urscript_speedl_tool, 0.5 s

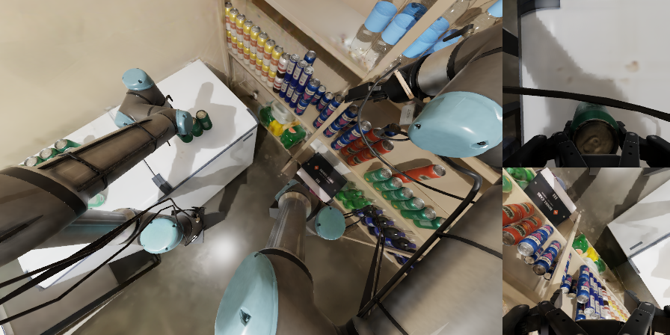R 342 347 316, -3 89 46, -100 0 -6, 88. L -349 670 385, 0 100 0, -65 0 76, 63. Camera 768, 3 96 27, 100 -3 0

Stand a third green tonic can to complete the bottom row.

speedl(in_tool([0.000, 0.000, 0.000, 0.00, 0.00, 0.00]), a=5) # right
rq_move(0) # right
speedl(in_tool([-0.001, 0.001, 0.000, 0.00, 0.00, 0.00]), a=5) # left
rq_move(0) # left
